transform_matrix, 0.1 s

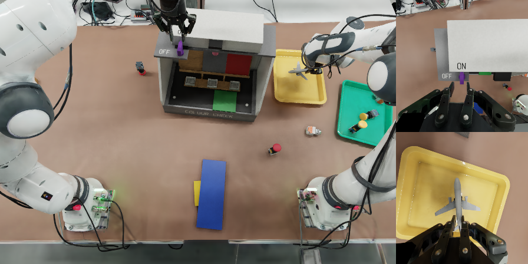R 618 -549 66, 13 2 -99, 97 19 13, 15. L 483 92 440, -1 0 -100, -12 -99 1, 34. Camera -88 16 1042, 35 1 -94, 0 -100 -1
right matrix: -0.190 0.973 0.130 0.618 0.982 0.189 0.025 -0.549 -0.001 0.132 -0.991 0.066; gripper: 0.015
left matrix: 0.992 -0.125 -0.009 0.483 -0.125 -0.992 -0.004 0.092 -0.008 0.005 -1.000 0.440; gripper: 0.034

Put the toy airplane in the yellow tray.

right matrix: -0.191 0.973 0.129 0.618 0.982 0.190 0.022 -0.550 -0.003 0.131 -0.991 0.058; gripper: 0.000
left matrix: 0.992 -0.125 -0.009 0.483 -0.125 -0.992 -0.003 0.092 -0.008 0.004 -1.000 0.441
